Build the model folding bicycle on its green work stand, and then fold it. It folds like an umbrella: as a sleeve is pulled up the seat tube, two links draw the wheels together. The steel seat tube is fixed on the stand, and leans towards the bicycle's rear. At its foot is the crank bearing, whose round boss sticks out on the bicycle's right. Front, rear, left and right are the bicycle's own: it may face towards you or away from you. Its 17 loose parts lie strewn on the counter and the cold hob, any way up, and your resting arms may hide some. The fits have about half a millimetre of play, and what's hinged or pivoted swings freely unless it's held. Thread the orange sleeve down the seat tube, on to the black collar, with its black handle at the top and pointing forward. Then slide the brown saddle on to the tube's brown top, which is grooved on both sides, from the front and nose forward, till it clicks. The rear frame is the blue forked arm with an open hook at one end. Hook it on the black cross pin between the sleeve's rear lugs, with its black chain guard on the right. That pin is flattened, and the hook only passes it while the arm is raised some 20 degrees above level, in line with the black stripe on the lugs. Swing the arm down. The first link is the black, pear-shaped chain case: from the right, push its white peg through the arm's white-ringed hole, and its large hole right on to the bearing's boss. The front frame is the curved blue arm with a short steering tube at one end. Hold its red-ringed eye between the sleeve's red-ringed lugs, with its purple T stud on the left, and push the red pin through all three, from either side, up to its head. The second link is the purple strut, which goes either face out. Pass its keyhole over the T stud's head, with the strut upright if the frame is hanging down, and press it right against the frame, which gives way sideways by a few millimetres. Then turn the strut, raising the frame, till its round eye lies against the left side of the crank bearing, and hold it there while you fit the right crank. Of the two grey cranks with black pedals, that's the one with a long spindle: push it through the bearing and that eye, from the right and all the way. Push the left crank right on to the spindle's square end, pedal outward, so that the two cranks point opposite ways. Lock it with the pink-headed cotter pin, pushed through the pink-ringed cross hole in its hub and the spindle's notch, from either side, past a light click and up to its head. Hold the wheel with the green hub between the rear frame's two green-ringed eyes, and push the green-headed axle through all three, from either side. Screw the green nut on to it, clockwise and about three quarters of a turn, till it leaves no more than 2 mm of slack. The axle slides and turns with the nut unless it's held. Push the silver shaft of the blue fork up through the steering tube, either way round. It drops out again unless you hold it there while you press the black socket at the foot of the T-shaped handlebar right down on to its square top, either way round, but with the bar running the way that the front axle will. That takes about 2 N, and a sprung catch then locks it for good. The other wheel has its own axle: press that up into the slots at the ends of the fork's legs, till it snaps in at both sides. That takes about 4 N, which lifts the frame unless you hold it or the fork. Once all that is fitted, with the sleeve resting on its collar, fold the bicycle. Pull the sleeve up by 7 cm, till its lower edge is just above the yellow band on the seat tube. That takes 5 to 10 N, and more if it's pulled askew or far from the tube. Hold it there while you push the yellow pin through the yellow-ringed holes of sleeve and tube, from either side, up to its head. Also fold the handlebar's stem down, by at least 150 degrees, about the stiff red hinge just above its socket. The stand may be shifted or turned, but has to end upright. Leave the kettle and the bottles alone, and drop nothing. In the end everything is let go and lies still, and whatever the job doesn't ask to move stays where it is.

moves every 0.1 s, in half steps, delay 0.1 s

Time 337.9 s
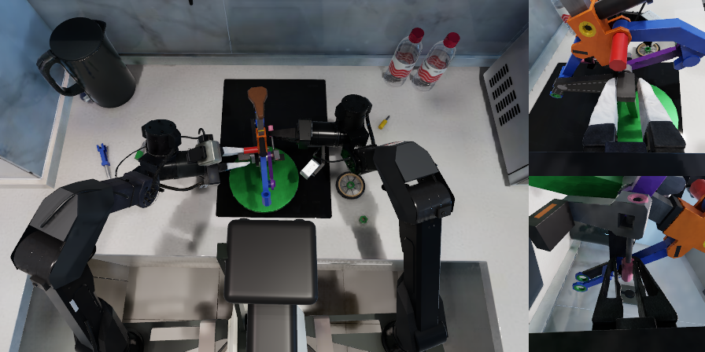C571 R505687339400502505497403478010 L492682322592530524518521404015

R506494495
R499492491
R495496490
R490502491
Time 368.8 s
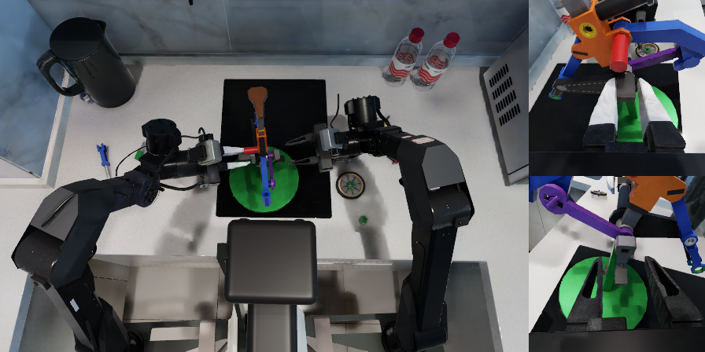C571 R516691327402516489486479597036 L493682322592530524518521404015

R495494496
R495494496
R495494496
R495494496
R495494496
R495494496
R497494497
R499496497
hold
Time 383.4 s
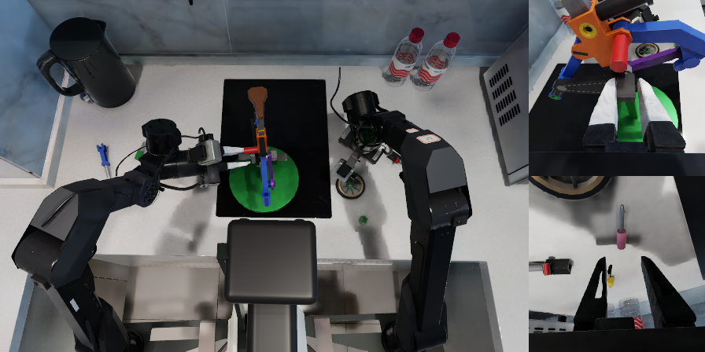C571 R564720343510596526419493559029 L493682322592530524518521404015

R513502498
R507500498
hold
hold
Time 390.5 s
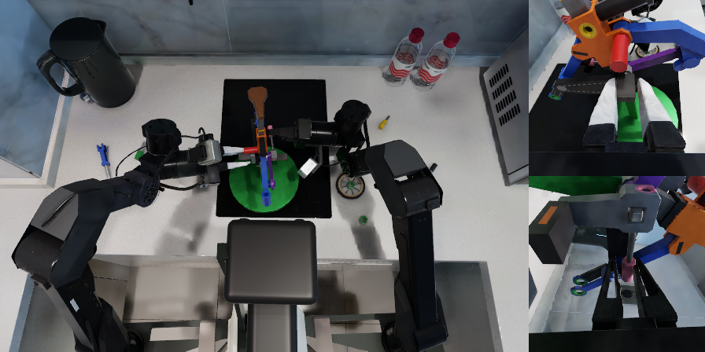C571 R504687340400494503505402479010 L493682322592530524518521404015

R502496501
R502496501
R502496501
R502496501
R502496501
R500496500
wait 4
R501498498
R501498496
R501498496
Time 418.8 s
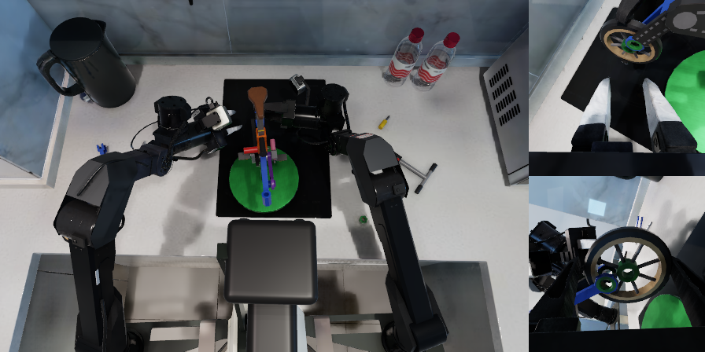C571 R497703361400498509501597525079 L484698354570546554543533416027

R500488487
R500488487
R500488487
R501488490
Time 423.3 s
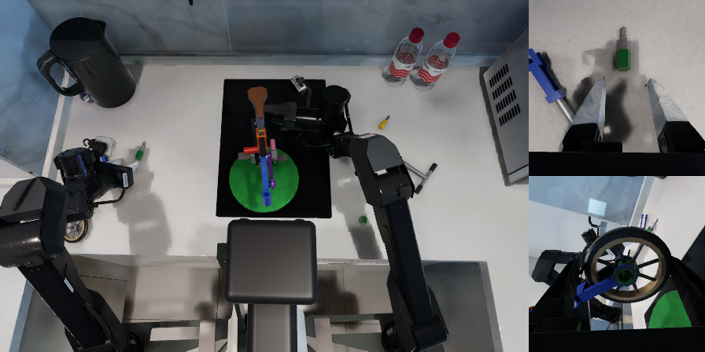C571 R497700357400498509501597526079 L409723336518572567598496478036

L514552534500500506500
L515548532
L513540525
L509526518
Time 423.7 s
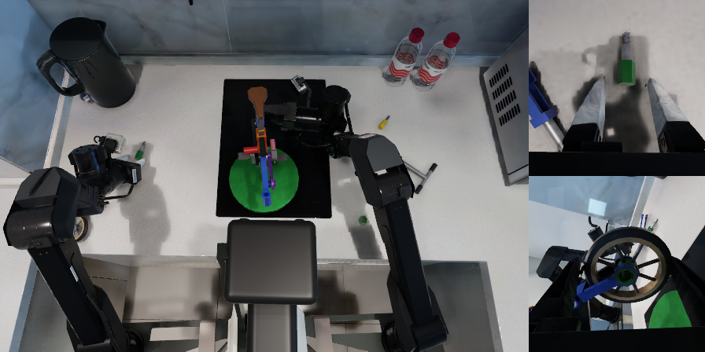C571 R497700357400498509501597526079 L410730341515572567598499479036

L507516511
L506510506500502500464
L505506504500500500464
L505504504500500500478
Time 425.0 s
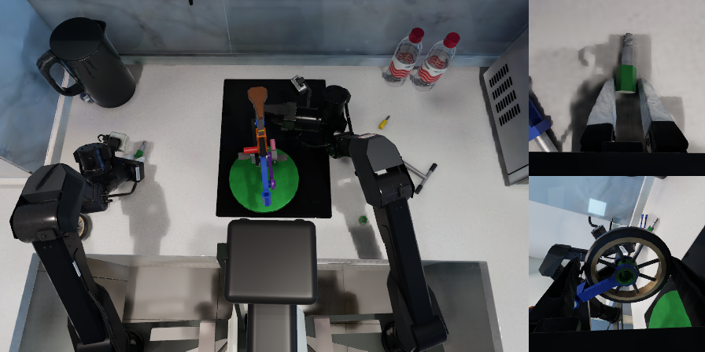C571 R497700357400498509501597526079 L411732343515572568598499479018

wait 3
L501494498
L500484500
L506468502500504500490
L514454502501508503490
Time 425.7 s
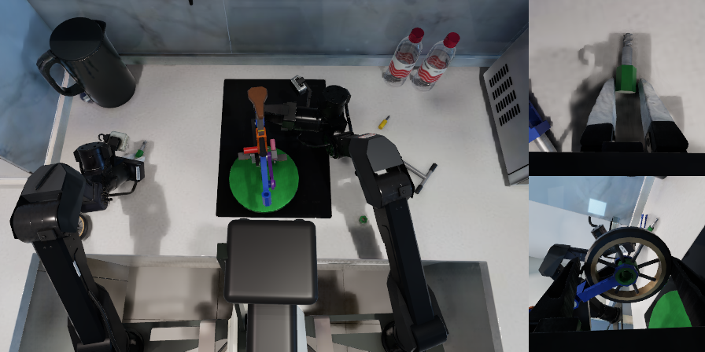C571 R497700357400498509501597526079 L411732343516573566598499478018

L539438523511524506490
L564432537514538509490
L598440548517552512490
L621448555521562513490
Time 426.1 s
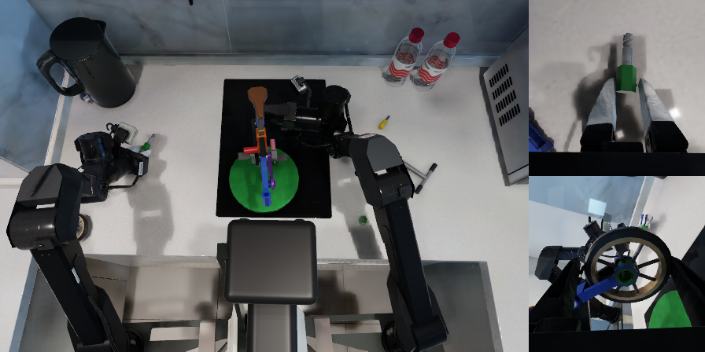C571 R497700357400498509501597526079 L420724347525571565591505459018

L639450552524566512490
L644456543526566510490
L646454529529564509490
L645450521529564509490
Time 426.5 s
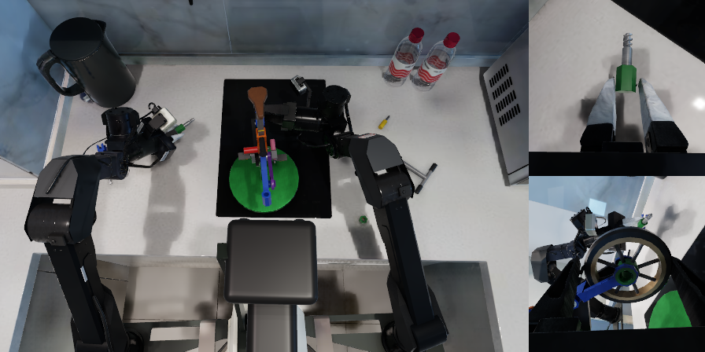C571 R497700357400498509501597526079 L447714356549564560562523425018

L637446510529560507490
L631444504530554505490
L604456495524542503490
L580464492519532500490
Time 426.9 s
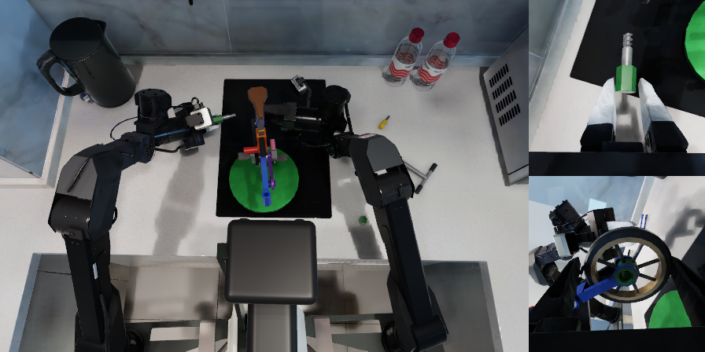C571 R497700357400498509501597526079 L473704357567556548526543414018

L544478495511518499490
L521488498506508500490
L506494500
L503496499
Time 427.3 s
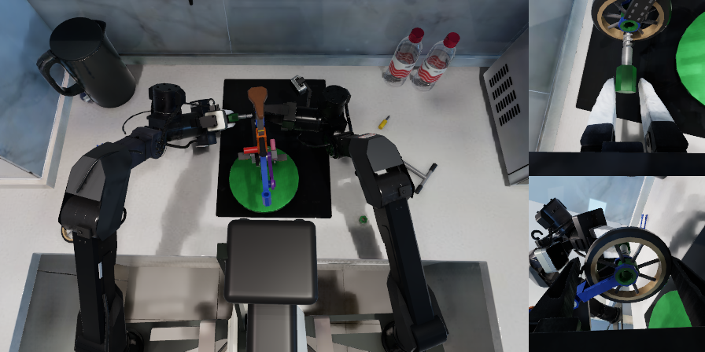C571 R497700357400498509501597526079 L481701356573553544516549414018

L500496500
hold
L500496500
L500496500
hold
hold
R500498500
R500498500
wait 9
L502498501
L502498501500502500490
L504498501
L503498503
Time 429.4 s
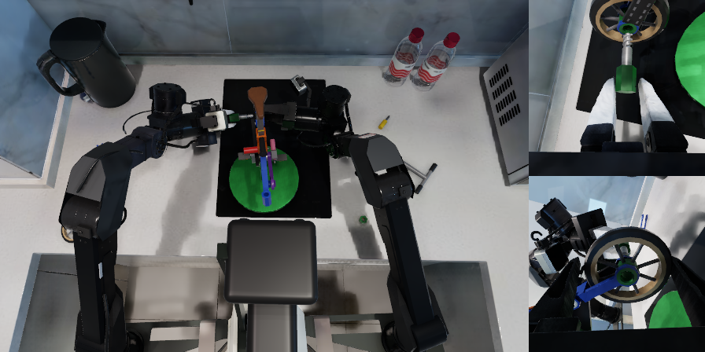C571 R497700357400498509501597526079 L482700356573552543515550414018

L506500502
L508502501
L508502501
L506502502
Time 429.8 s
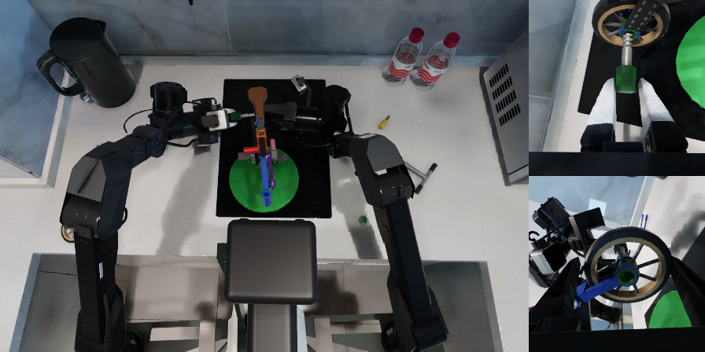C571 R497700357400498509501597526079 L483699356574552543515550415018

L502502501
L503500497
L503502497
L505504497
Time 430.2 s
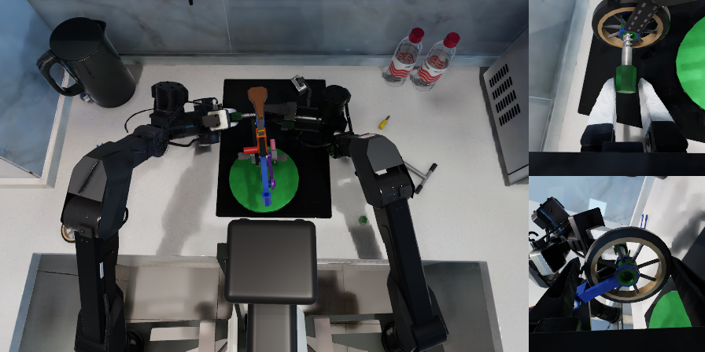C571 R497700357400498509501597526079 L483699356574552543514550415018

L504504499
L506500500
L506496500
L506496495
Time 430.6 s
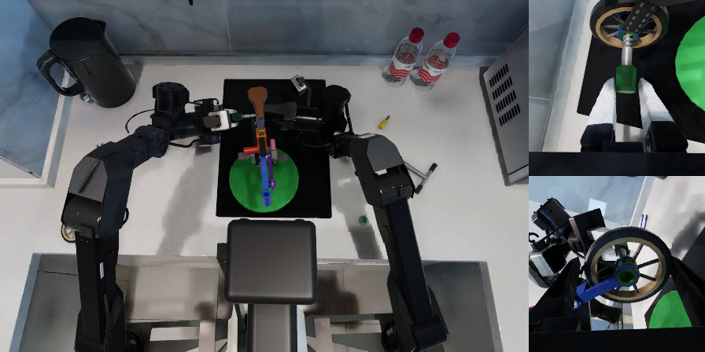C571 R497700357400498509501597526079 L483700356573552543514550415018

L509498499
L514502502
L518502504
L520500502
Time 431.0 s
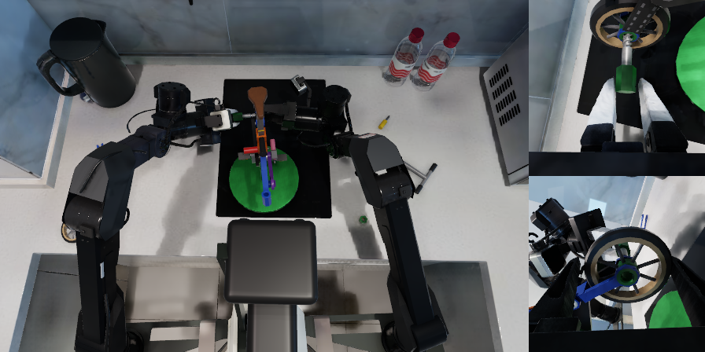C571 R497700357400498509501597526079 L484700356573553544515550415018

L520500502
L516498501
L515498500
L515498500
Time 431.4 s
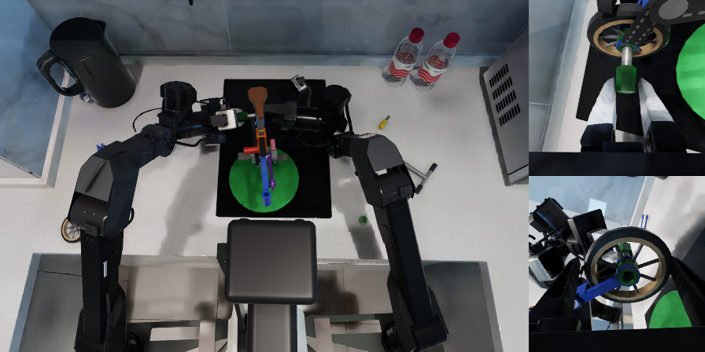C571 R497699357400498509500597526079 L487700357573553543514550414018

L513498500
L515498500
L516498501
L516498501
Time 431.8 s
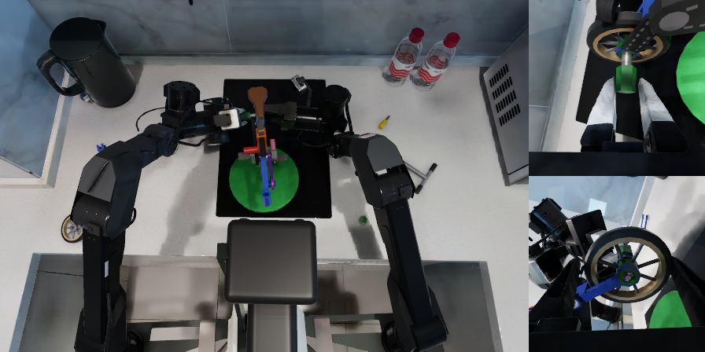C571 R497699357400498509500597526079 L489700357573553543515550414018

L515498500
L516498501
L515498500
L508498501
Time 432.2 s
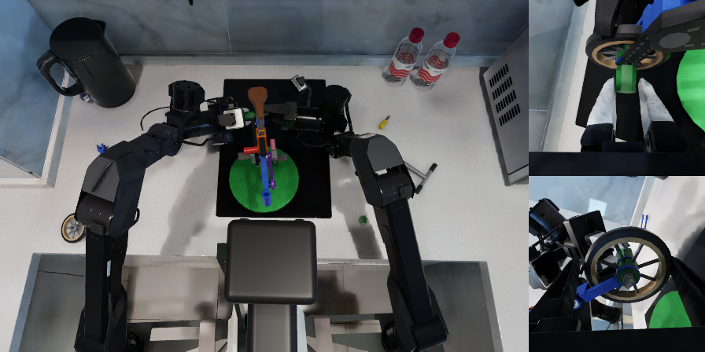C571 R497699357400498509500597526079 L491700357573553543514550415018

L504498499
hold
hold
L502500501498500499514
L500498500500500500511
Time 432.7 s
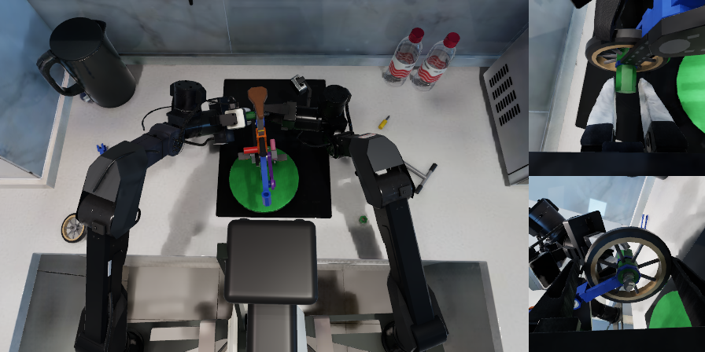C571 R497699357400498509500597526079 L492700357573553543514550414018

L500498500499502497509
L498500499497502497500
L497502501486504483500
L499506504477508472500
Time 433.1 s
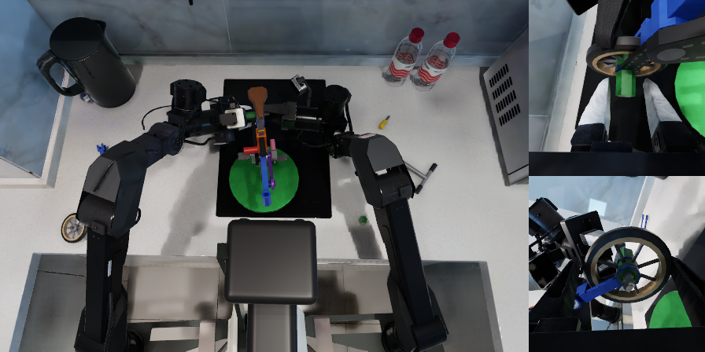C571 R497699357400498509501597526079 L493698356577550540514547413027

L493512508470510468500
L491516508468512463500
L493516508467512460500
L493518508467512460500
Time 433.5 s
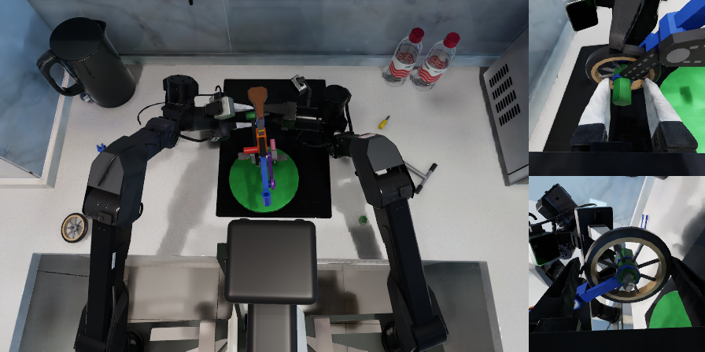C571 R497699357400498509501597526079 L494697356591534523515524404027

L494516506472512468500
L494518506477510474500
L494514506486504485500
L494514505495502494500
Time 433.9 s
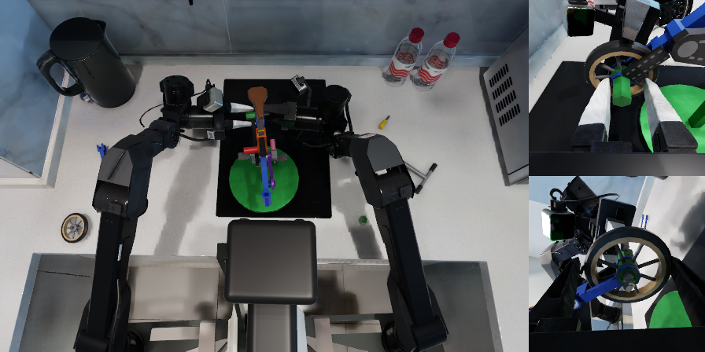C571 R497699357400498509501597526079 L494698356598516510509502400027

L495506503498500499473
L494502505500498500473
L495502503500500500485
L495502503500500500485
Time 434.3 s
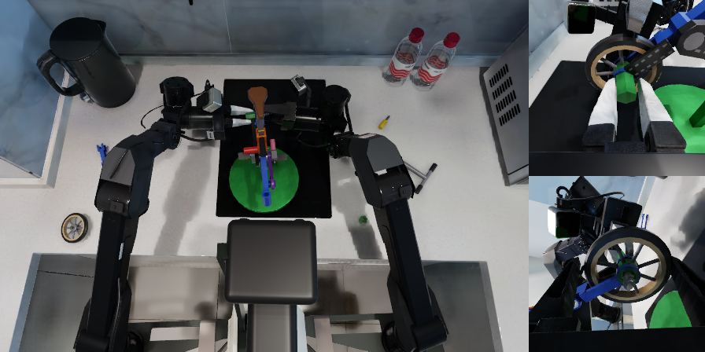C571 R497699357400498509500597526079 L494699356598515509509501400016

L496502501500500500485
L495502503
L495502503
L496502501
L496502501
L495500503
L495500503
L495502503
L495502503
L495502503
L496502501
L496502501
L495500503
L495500503
L495500503
L496502501
L496502501
L495500503
L495502503
L495502503
L496502501
L496502501
L495500503
L495502503
L495502503
L495502503
L496502501
L496502501
R502502501500500500514 L495502503
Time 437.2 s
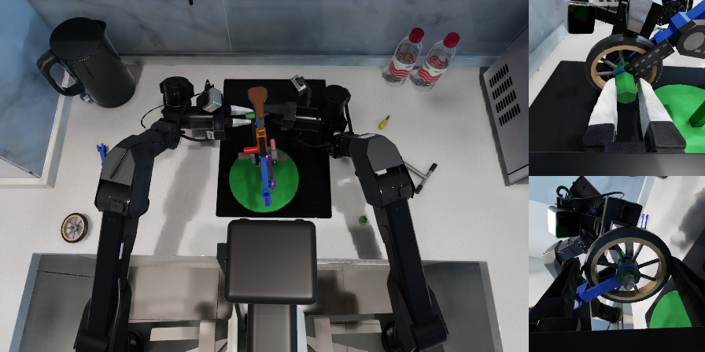C571 R497699357400498509500597526079 L494699356599515509509501400016

R504504501500502500512 L495500503
R506504502500502500510 L495500503
R506502502 L495502503
R513500500 L496502501
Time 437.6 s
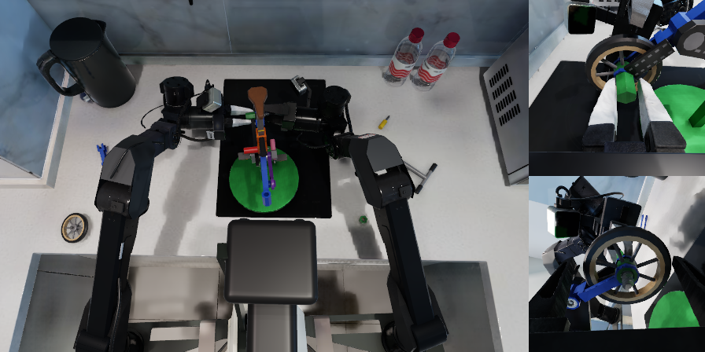C571 R497700357400498510501596526090 L494699356599515509509501400016

R521500500 L495502503
R534504505500506494500 L495500503
R546502508501512490500 L495500503
R556508509501526477500 L496502501
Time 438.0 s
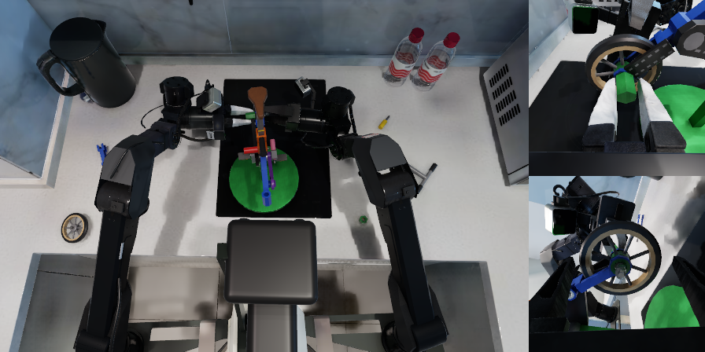C571 R501701357401500512504596526090 L494699356599515509509501400016

R562518511501536463500 L496502501
R569536480500532441460 L495500503
R575550455499528424460 L495502503
R588552421494514418460 L495502503
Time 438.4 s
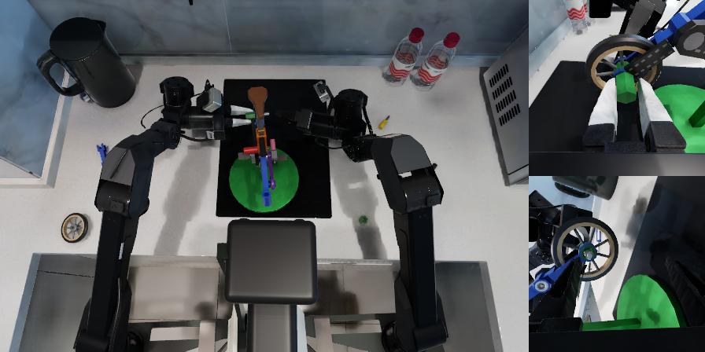C571 R514709358412532535542587525067 L494699356599515509509501400016

R595552398493500416479 L496502501
R598542384489490423491 L495502503
R595532379487482429500 L495500503
R594520377485476434500 L495502503
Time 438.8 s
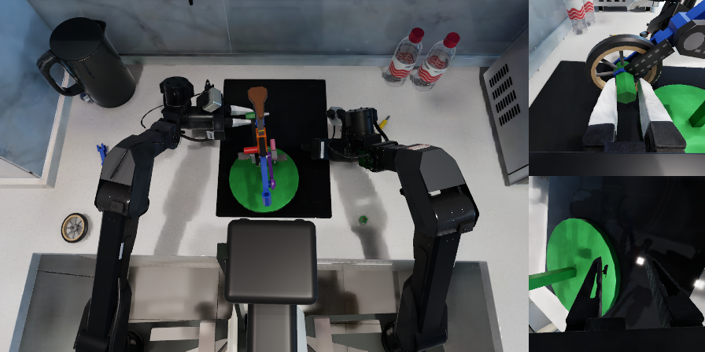C571 R534720339445577533584550523037 L494699356599515509509501400016

R590512373483472440500 L495502503
R590502373480468445500 L496502501
R588494375478464449500 L496502501
R578488393480468458500 L495500503
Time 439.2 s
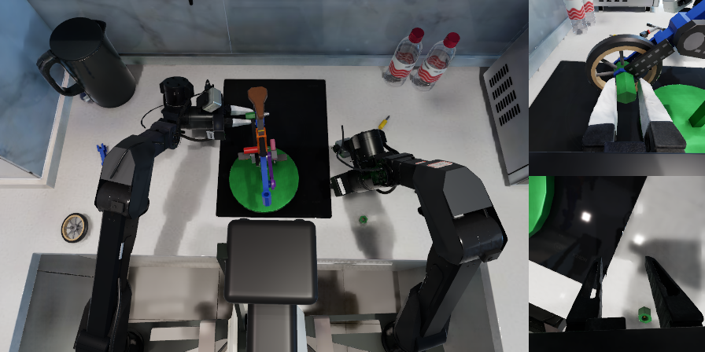C571 R554723315479597515591514539037 L494699356599515509509501400016

R566486405480472464500 L495502503
R544488434486480477500 L495502503
R527490456490486486500 L496502501
R510494480495492494500 L495502503
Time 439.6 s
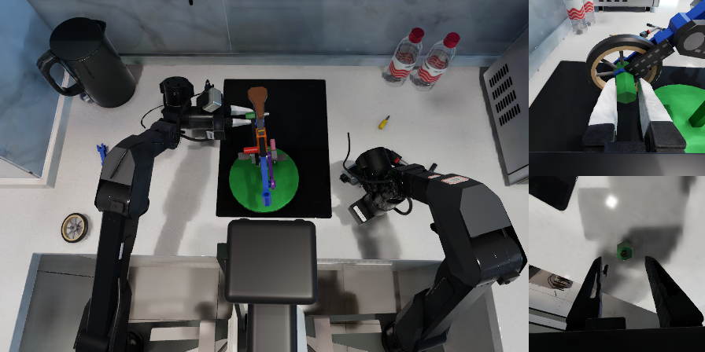C571 R566720298500600501584500554037 L494699356599515509509501400016

R501498492 L495500503
L495500503
L496502501
L496502501
L495502503
L495502503
L495500503
L495502503
L496502501
L496502501
L495500503
L495502503
L495502503
L496502501
L496502501
L495500503
L495502503
L495502503
L495502503
L496502501
L496502501
L495500503
L495502503
L495502503
R502514501 L496502501
R502530501 L496502501
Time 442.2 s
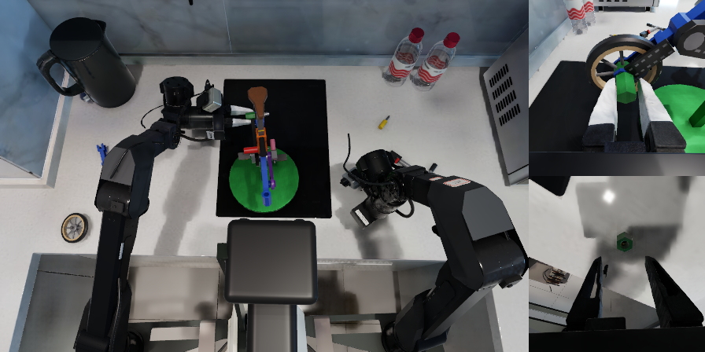C571 R566720297501600500583499556037 L494699356599515509509501400016

R504548499502502501500 L495500503
R506562495 L495502503
R506556494 L495500503
R506546495 L496500501
